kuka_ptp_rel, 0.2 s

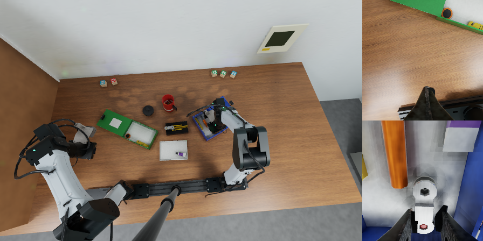R joints 1 106 59 -43 0 -24, 304 -242 24, 0 0 -100, 42 -91 0, 31. L joints 37 73 71 -79 9 48, 201 362 214, 20 -4 -98, -20 -98 0, 0. Camera 55 -27 896, 34 -2 -94, -8 -100 -1

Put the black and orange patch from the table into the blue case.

R: PTP_REL {A1 -0.12, A2 -0.56, A3 1.85, A4 -2.18, A5 -0.14, A6 -0.07}
R: GRIP(31.0)
